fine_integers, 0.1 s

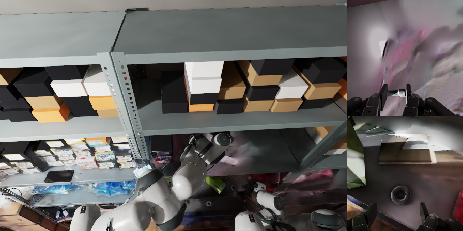R 446 -487 70, 53 31 -79, 51 -86 0, 72. L 587 -268 393, 45 -7 -89, -15 -99 0, 34. Camera -104 -34 1430, 69 4 -72, 5 -100 -1
44628,-48714,7007,-27186,-7494,-9304,7217,58742,-26813,39264,30094,-2316,7275,3397

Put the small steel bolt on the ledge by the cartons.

44653,-48673,7000,-27171,-7492,-9309,7160,58743,-26813,39264,30104,-2328,7266,4
